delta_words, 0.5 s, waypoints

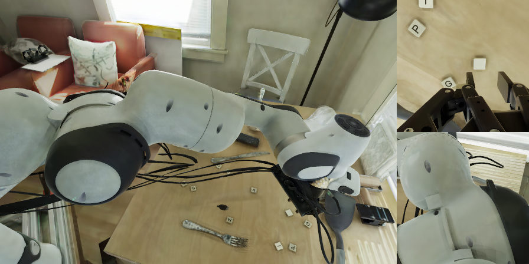R 299 619 305, -1 100 0, -32 -1 95, 35. Camera 683, -1 70 72, 100 1 0

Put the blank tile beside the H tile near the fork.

R left 3 down 53 tipaway 0 close 1
